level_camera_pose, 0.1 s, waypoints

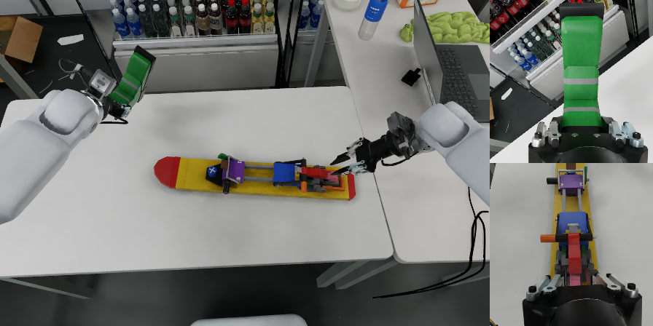R 243 797 404, -61 79 2, 6 2 100, 30. L -349 725 579, -5 74 67, 82 42 -40, 54. Camera 896, 0 88 47, 100 0 0
R561699351439579502506502600030 L413681395495574567582542460054

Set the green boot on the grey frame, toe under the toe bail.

R561699351438578503506501600029 L416677394500575566572546448040
